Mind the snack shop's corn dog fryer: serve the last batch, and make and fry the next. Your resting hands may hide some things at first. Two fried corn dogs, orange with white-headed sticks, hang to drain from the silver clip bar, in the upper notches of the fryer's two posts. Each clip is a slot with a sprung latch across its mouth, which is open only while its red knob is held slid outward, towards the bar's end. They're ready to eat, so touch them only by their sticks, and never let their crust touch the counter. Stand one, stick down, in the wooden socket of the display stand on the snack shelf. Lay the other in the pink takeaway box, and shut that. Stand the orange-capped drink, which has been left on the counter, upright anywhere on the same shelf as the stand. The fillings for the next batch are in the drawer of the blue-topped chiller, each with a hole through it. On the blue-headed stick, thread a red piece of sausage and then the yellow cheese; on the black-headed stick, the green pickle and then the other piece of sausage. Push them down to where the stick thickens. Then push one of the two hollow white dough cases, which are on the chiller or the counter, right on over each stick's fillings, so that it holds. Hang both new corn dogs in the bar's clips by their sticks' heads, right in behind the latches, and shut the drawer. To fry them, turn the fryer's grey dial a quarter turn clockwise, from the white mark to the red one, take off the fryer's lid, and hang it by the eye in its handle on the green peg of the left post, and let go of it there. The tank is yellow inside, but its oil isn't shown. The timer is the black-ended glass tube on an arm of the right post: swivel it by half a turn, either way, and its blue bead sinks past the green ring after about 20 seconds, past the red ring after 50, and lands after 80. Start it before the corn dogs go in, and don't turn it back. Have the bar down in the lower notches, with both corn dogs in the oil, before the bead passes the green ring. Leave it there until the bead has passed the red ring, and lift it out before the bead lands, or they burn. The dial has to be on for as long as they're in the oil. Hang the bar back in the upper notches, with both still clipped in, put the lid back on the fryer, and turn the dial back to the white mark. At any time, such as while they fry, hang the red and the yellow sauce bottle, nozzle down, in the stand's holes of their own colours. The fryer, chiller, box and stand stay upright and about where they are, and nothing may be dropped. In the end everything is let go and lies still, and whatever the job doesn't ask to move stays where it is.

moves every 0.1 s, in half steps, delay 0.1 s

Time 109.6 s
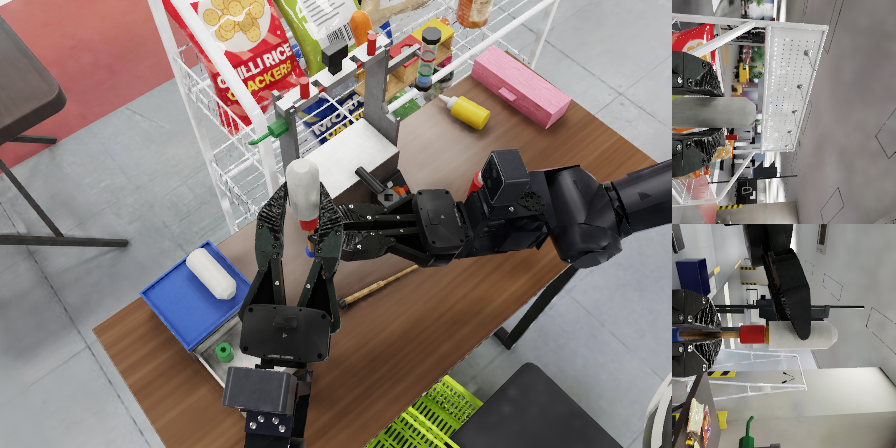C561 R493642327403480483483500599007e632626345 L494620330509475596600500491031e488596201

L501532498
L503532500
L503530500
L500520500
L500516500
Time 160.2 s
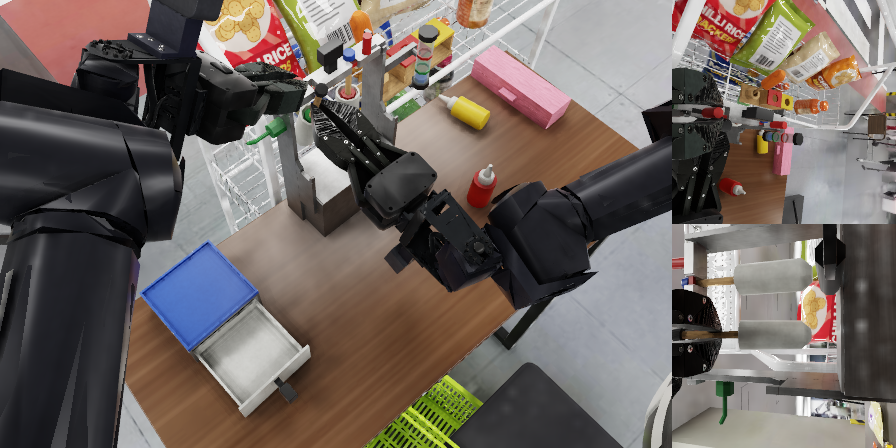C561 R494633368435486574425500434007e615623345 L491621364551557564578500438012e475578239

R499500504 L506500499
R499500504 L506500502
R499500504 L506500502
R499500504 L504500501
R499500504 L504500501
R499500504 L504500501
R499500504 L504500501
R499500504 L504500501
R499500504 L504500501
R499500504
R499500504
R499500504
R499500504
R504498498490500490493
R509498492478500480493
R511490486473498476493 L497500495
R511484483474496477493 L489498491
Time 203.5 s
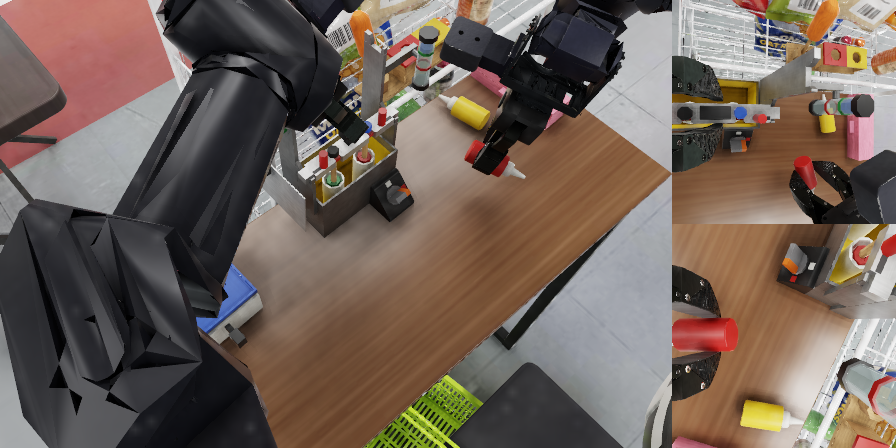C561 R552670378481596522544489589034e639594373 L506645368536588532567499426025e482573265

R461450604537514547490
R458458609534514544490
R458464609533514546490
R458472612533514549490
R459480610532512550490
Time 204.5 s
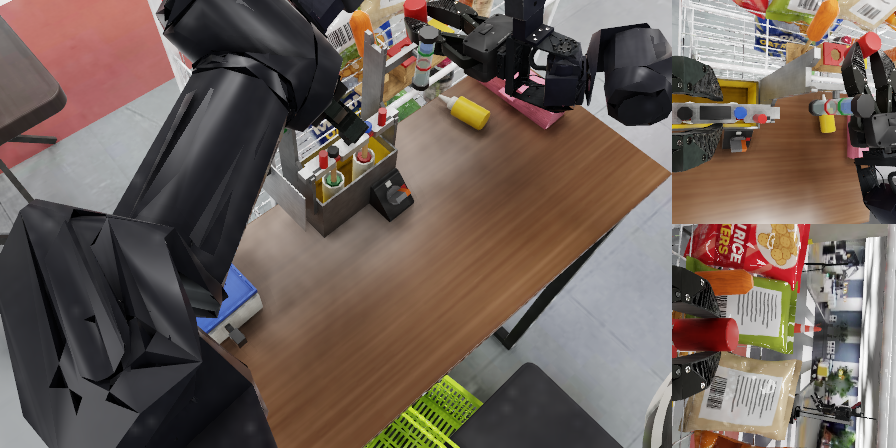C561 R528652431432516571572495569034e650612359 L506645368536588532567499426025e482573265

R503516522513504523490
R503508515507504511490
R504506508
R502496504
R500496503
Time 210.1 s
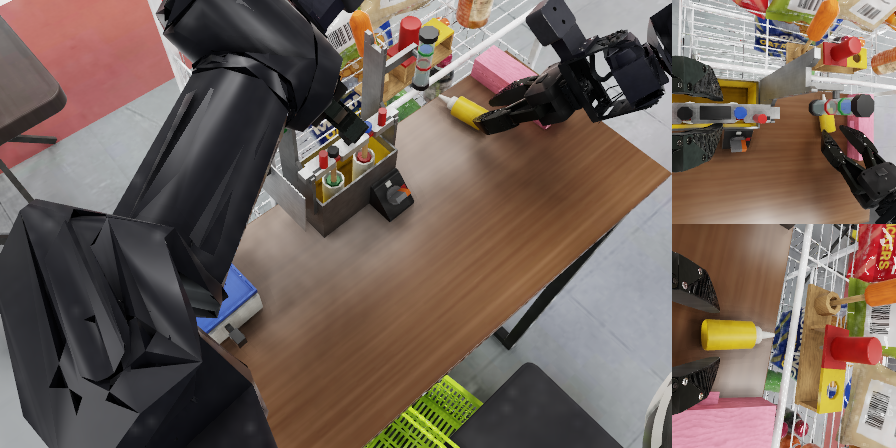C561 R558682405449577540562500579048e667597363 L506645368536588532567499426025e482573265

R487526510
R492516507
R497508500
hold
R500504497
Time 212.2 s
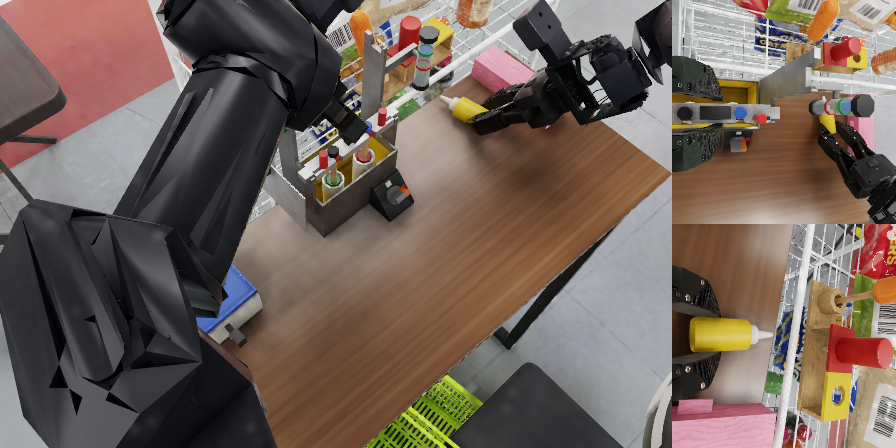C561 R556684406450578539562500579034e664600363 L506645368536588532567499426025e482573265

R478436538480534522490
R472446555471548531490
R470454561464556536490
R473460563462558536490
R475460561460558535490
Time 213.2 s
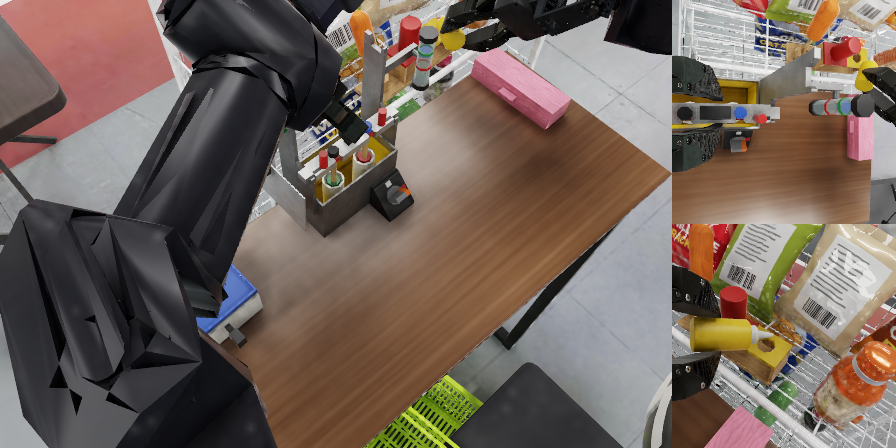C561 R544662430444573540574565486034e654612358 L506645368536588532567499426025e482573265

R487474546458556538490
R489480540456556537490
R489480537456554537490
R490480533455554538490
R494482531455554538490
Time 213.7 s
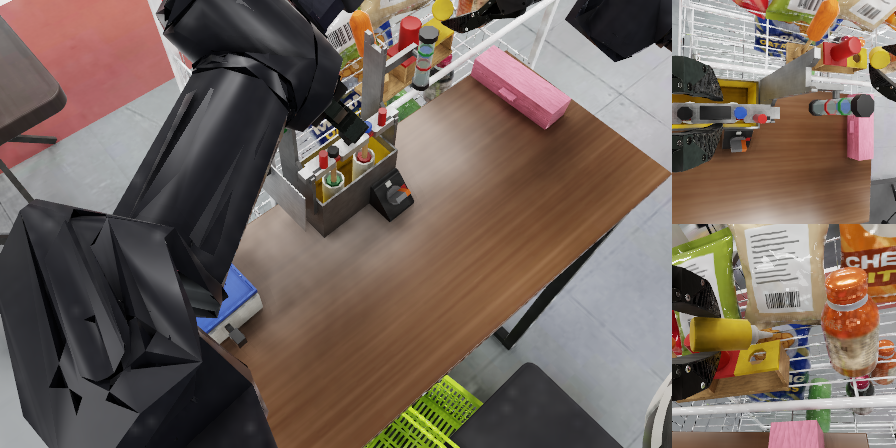C561 R540658439440570540530566431034e639620351 L506645368536588532567499426025e482573265

R496486525453554537490
R497486523453552537490e425510479
R498488516453552537490
R500492513452552539490
R501494508458544533490
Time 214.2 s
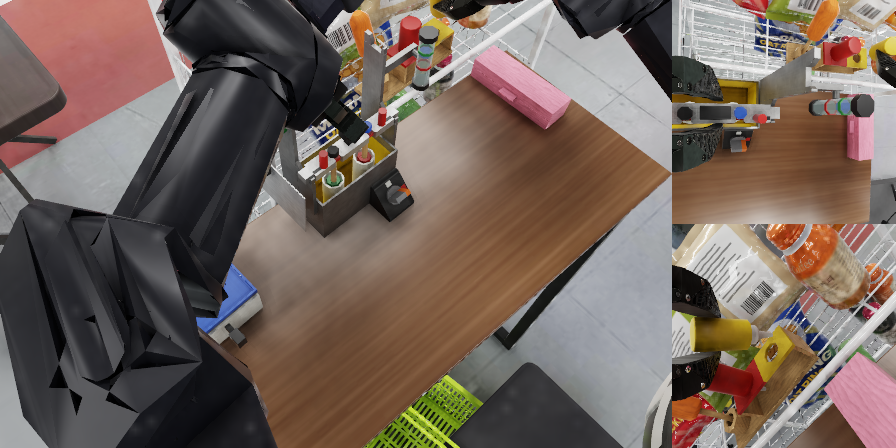C561 R539656444437567540474531408034e622624346 L506645368536588532567499426025e482573265

R505496507465538528490e472492501
R505498504474528520490e491494505
R508498503482520514490
R503494505491510508490
R499496502
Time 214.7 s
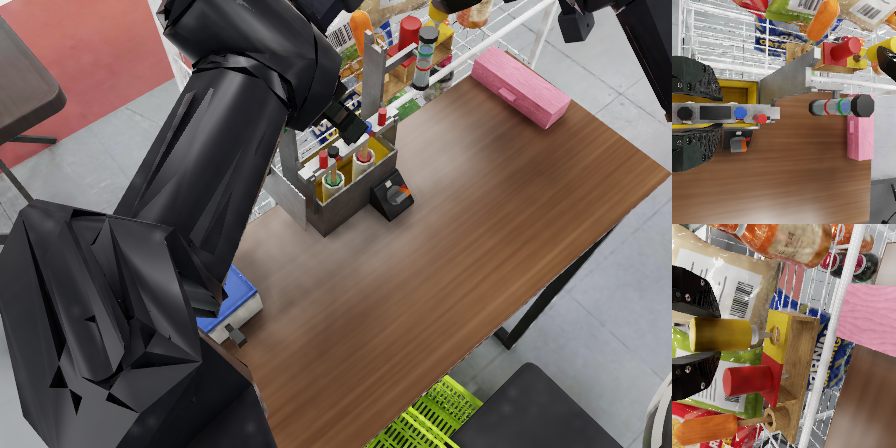C561 R540656444435565540448501415034e615622345 L506645368536588532567499426025e482573265

hold
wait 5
R499514502
R498530503502500501490
R498538499
R502542497e526508500
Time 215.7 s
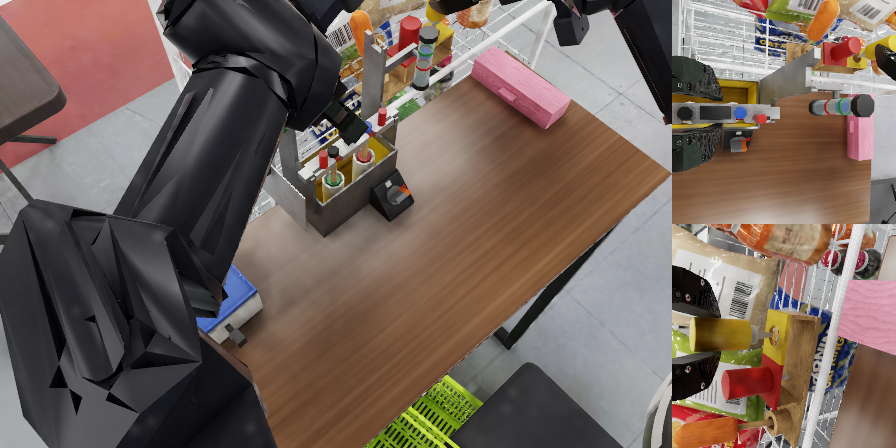C561 R539659445434563541447500415034e614623345 L506645368536588532567499426025e482573265

R501530498e526504505
R504520501
R497514498
R496512499
R497514498
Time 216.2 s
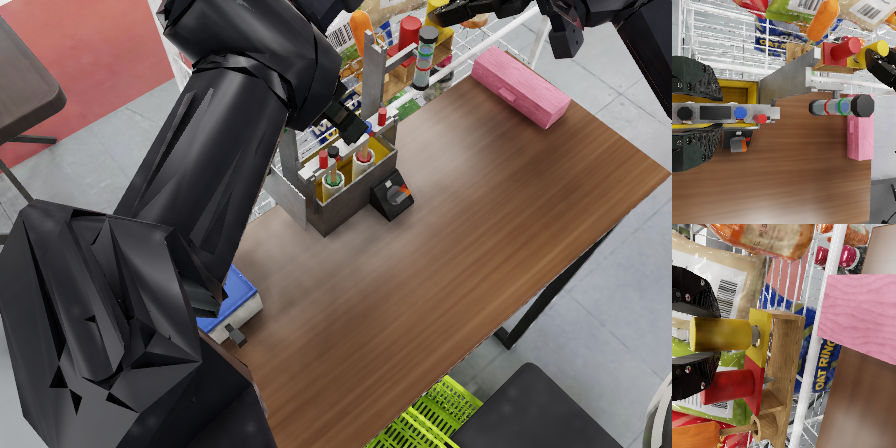C561 R539664445434564541447500415034e617623345 L506645368536588532567499426025e482573265

R500514497
R500512497
R501512498
R498508499
R500504500
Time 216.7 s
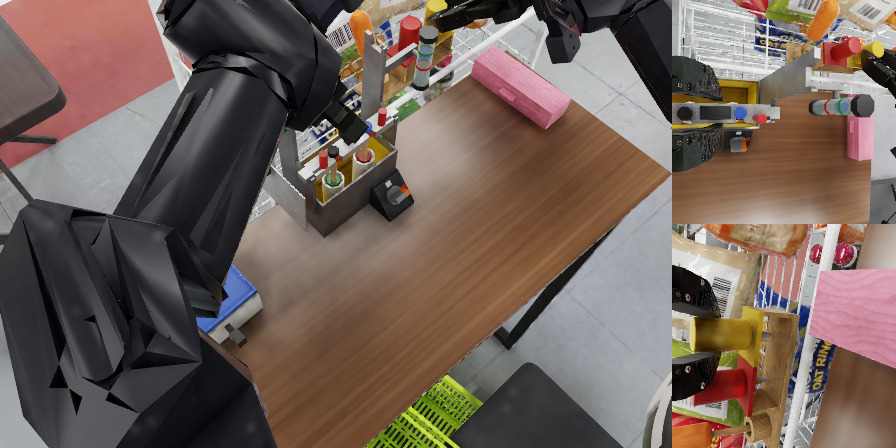C561 R539666445434564541447500415034e617624345 L506645368536588532567499426025e482573265

hold
hold
R500502497500500500514
R501502498500500500510
R500502500500500500509
hold
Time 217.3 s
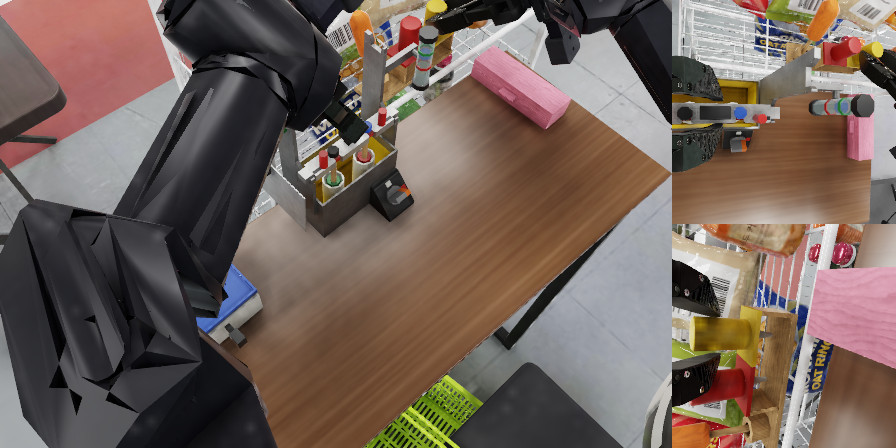C561 R539667445434564541447500415041e617624344 L506645368536588532567499426025e482573265

hold
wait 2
R512478491
R524458486
R529454472507496495500
R529462459513492490500
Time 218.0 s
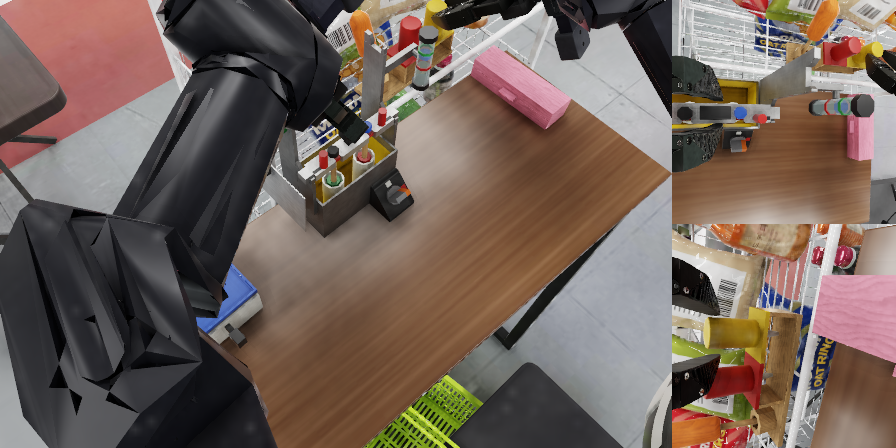C561 R542662443435564541447500415042e620625343 L506645368536588532567499426025e482573265

R519490421527478478500
R516512393540466468500
R510532368542458459500e617522452
R511532363543458458500e618504466
R510528361545456456500
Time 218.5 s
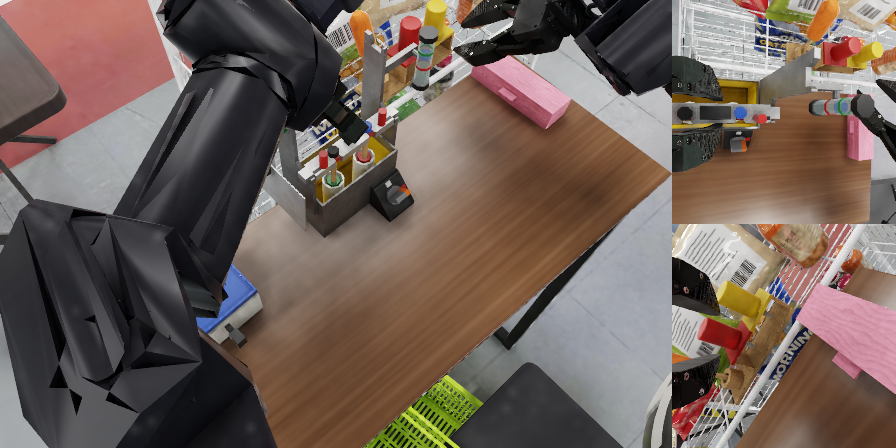C561 R547660422441566546473537411042e639630334 L506645368536588532567499426025e482573265

R507532355542454457500
R509532359540454455500
R509532359537456456500
R508530374529460459500e527484511
R505526387526464464500e511494506
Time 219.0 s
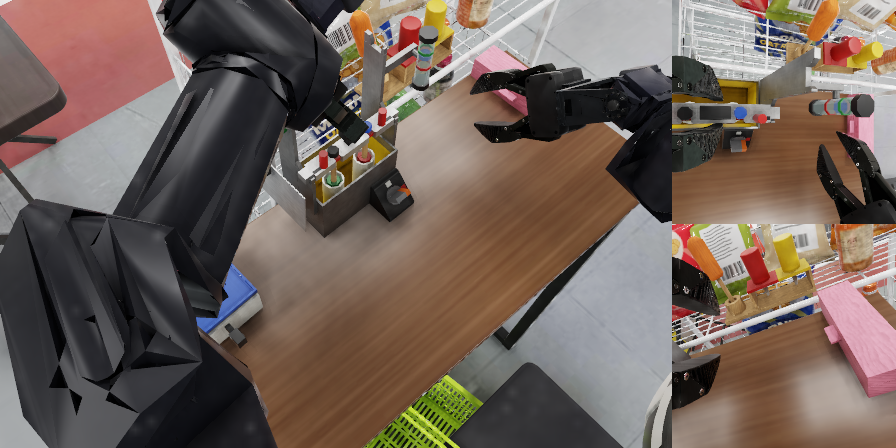C561 R551666391449569552524569432042e659626334 L506645368536588532567499426025e482573265

R503518421520474475500
R503516441512482481500
R503508474507492491500
R500506490
hold
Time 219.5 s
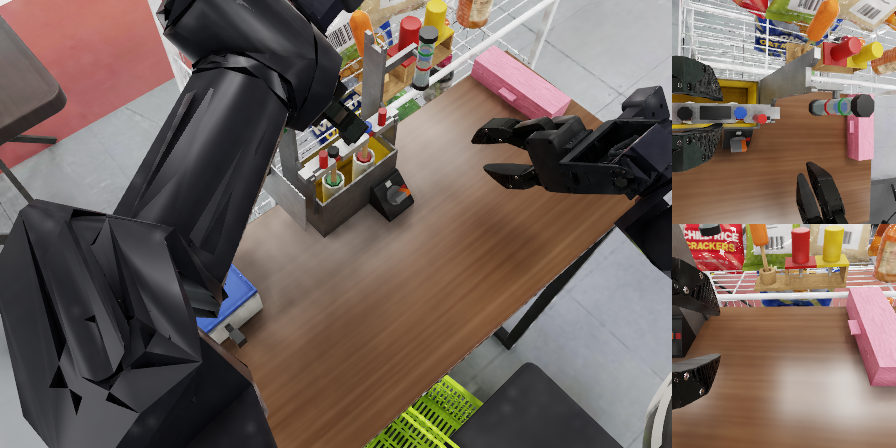C561 R552669375453571553547571447042e660625335 L506645368536588532567499426025e482573265

hold
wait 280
L500500500500500500475
L500500500500500500475
L500500500500500500481
L500500500500500500487
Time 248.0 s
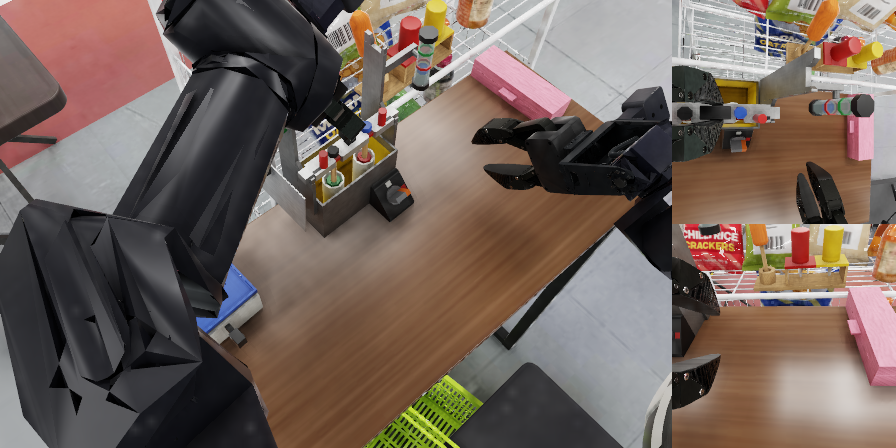C561 R552669376453571553547571447043e660625335 L506645368536588532567499426014e482573265

L500500500500500500487
L500500500500500500487
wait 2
L500486500
L500472500499500502490
L502440501
L502418501
L499398507
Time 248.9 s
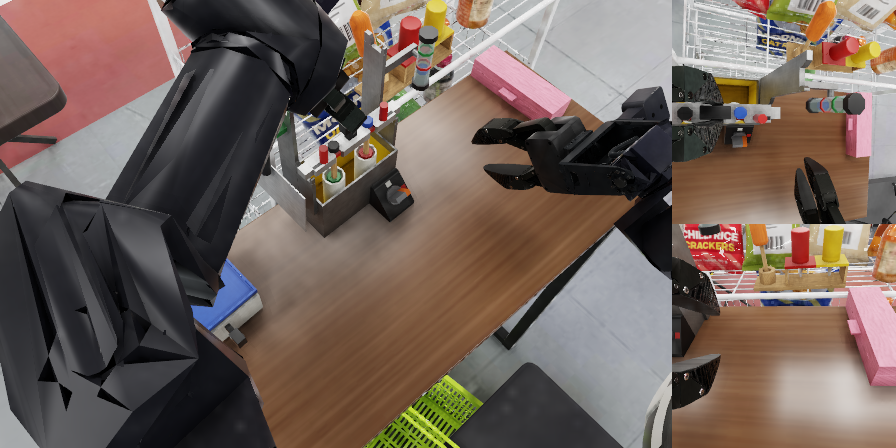C561 R552669376453571553547571447043e660625335 L506639367536588530567498426014e482569266

L499392504
L499398504
L499406504
L491432511
L486452522
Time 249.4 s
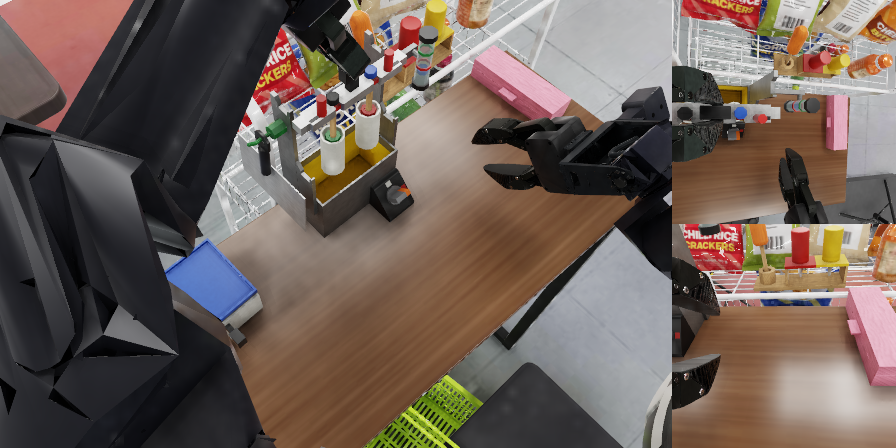C561 R552669376453571553547571447043e660625335 L506617367536588530567498426014e482559267

L475478529
L471492533
L476504524
L485508516
L494504508
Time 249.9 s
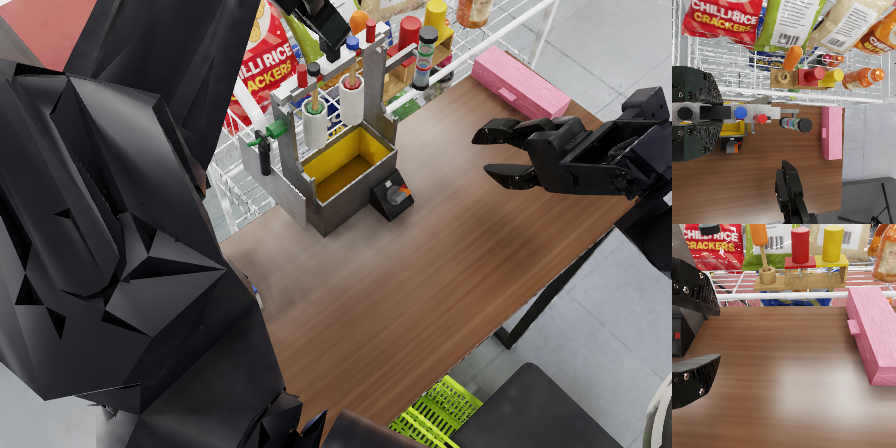C561 R552669376453571553547571447043e660625335 L500614373535588531567499426014e484556271

hold
hold
hold
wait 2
L499506502
L499514502
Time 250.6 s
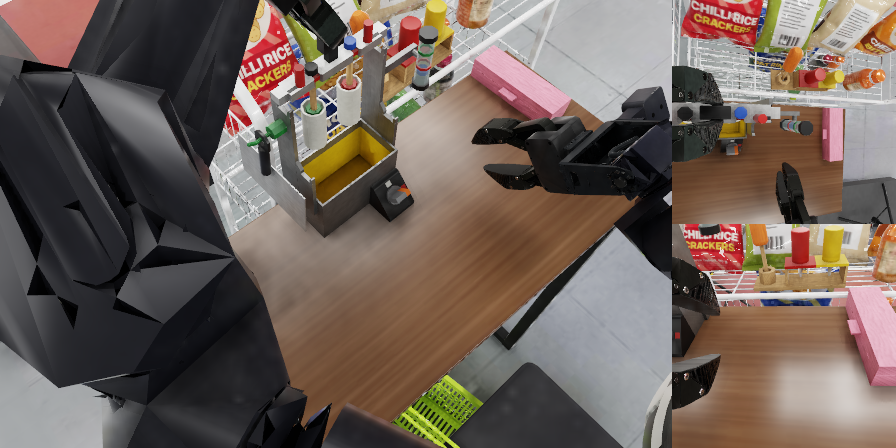C561 R552669376453571553547571447043e660625335 L500614374536588531567499426014e485556272

L500518503
L502516501
L503510500
L504508498
L505506497
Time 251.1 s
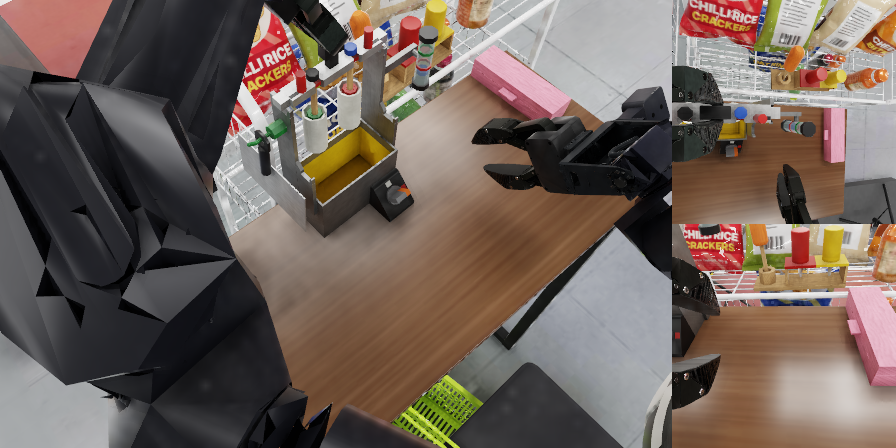C561 R552669376453571553547571447043e660625335 L500617374535588531567499426014e485558272

L504506495
L500506497
L498508499
L498508499
L497506500
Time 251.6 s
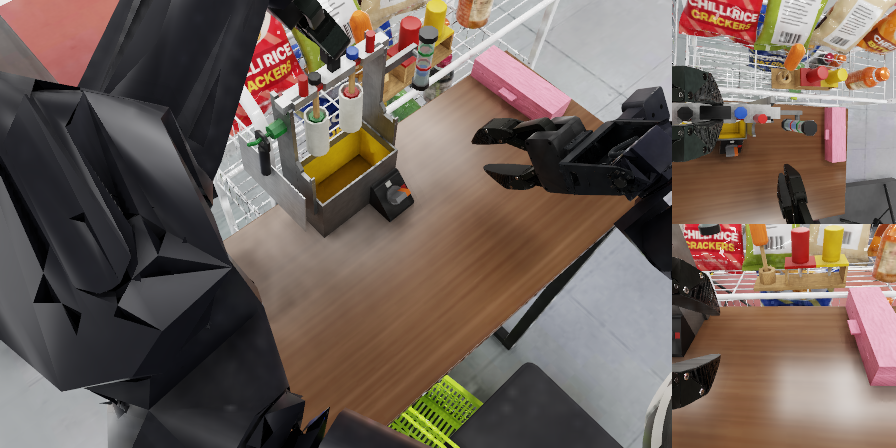C561 R552669376453571553547571447043e660625335 L501618374535588531567499426014e484558271

L497504500
hold
hold
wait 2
L500502500500500500514
L500500500500500500512
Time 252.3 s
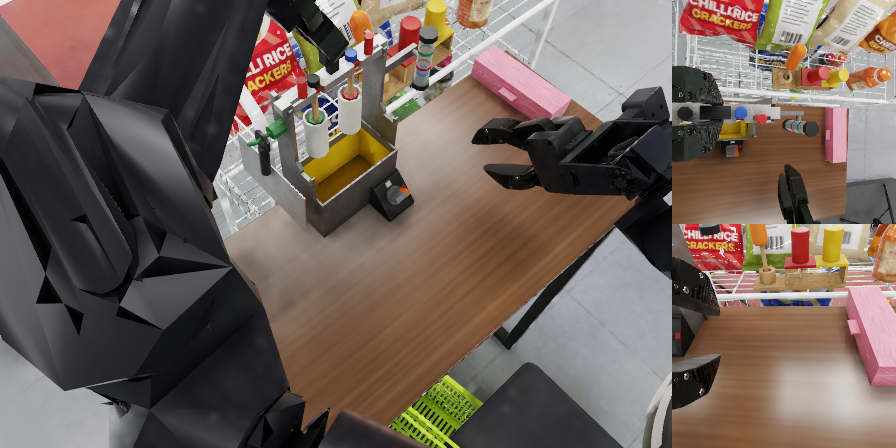C561 R552669376453571553547571447043e660625335 L500619374536588531567499426014e484559271

L500500500500500500511
L500500500500500500505
hold
hold
hold
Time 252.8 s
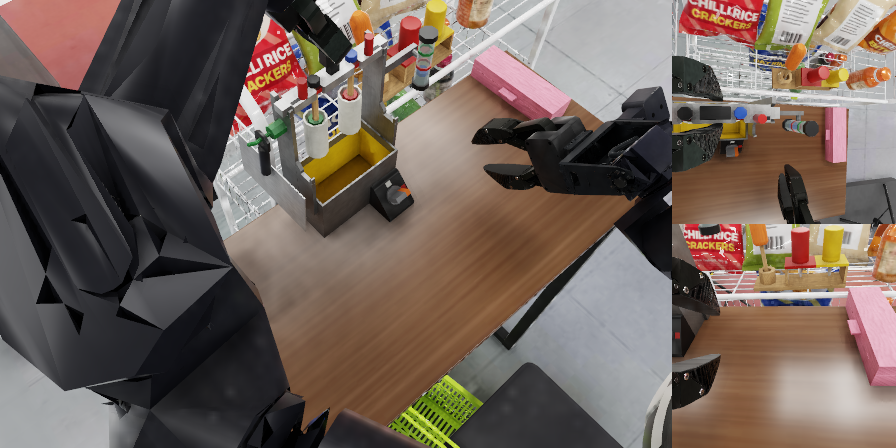C561 R552669376453571553547571447043e660625335 L500619374536588531567499426025e484559270

hold
L491478493
L482456484
L472458468510486500500
L472472455520474498500
L472498432533462490500
L475514419545452487500
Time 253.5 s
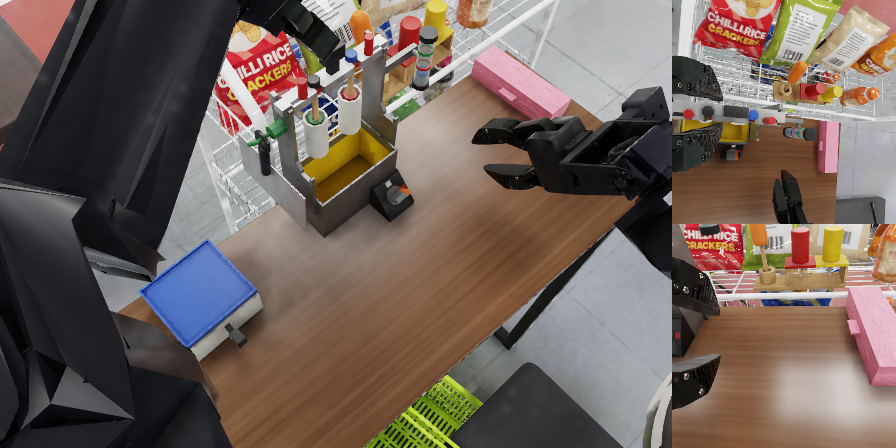C561 R552669376453571553547571447043e660625335 L496611368531584545576507435025e479560257

L469542407549448480500
L466558410550450475500
L455598424544454473500e547582308
L451624439541460474500e556562358
L458632457531470476500
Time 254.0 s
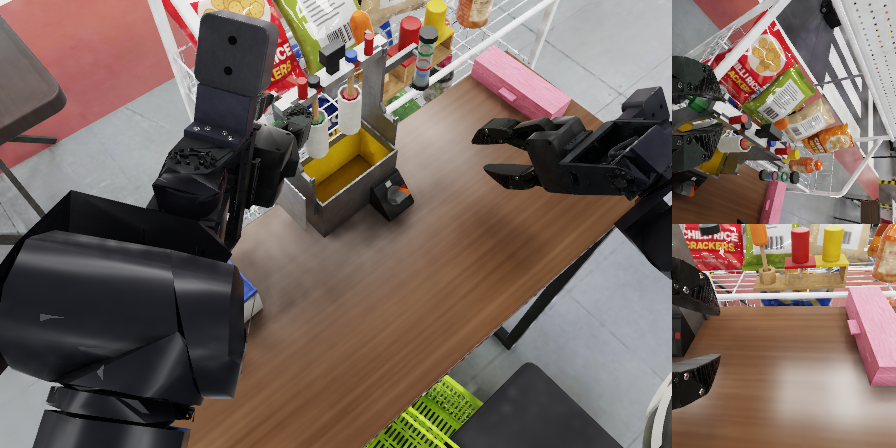C561 R552669376453571553547571447043e660625335 L486619353514547587597513477025e478583213

L462632465522476482500
L476598479513484487500
L490566490509492492500
L494530498505496497500
L500518497
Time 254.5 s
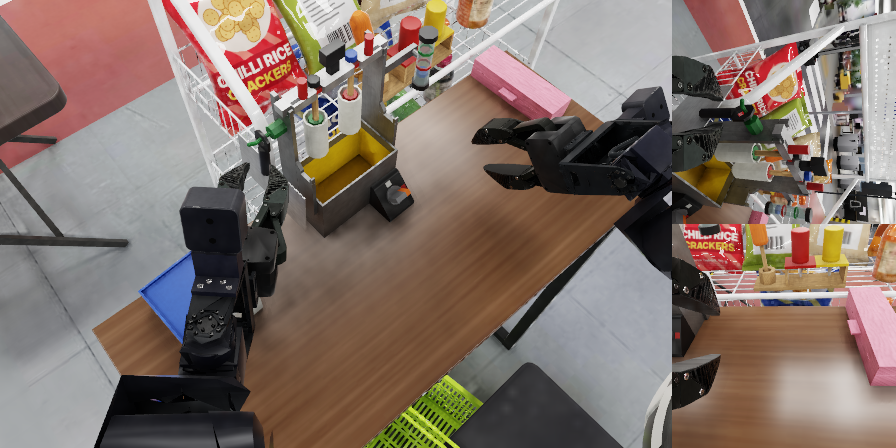C561 R552669376453571553547571447043e660625335 L478640348504529596600505495025e486594203

hold
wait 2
L503508522504500495500
L504516547507500491500
L506516553505500494500
L504510547
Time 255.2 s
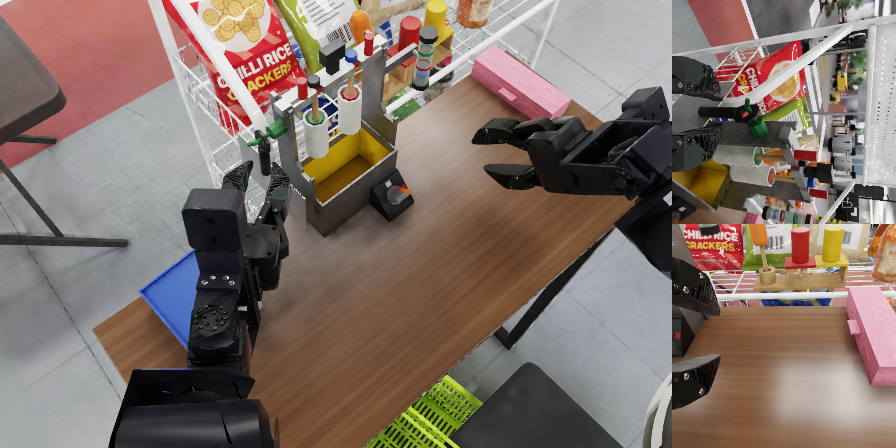C561 R552669376453571553547571447043e660625335 L479644353505527596600500495025e487599207

L502502527
L500500510
hold
hold
hold
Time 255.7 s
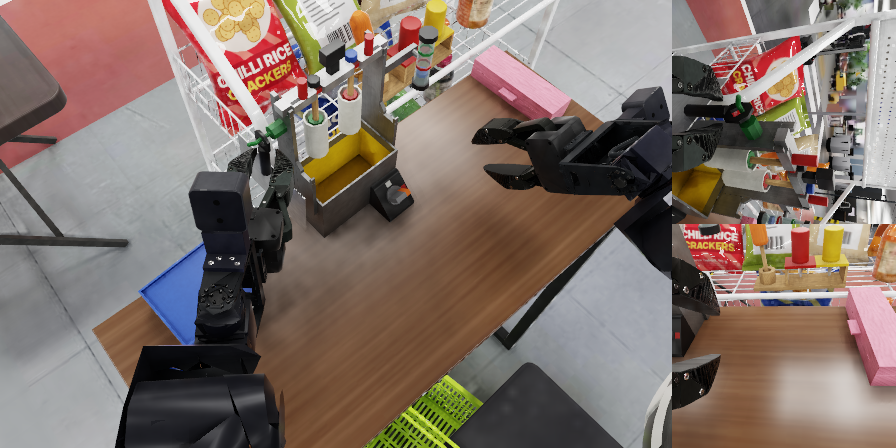C561 R552669376453571553547571447043e660625335 L479644358505526596600500495025e488603212

hold
L500500500500502500475
L500500500500502500475
L497500500500500500482
L500500500500500500488
L500500500500500500488
